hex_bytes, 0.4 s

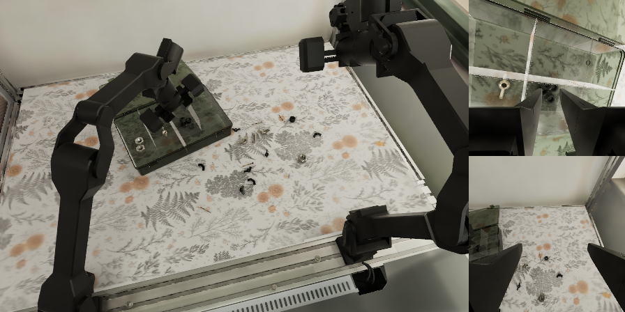R 206 422 533, -16 65 74, 98 1 20, 86. L -162 660 567, 10 95 30, 74 -27 62, 23. Camera 716, 0 84 54, 100 0 0

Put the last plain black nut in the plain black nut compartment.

8008008008008008000007F678B648808890870978
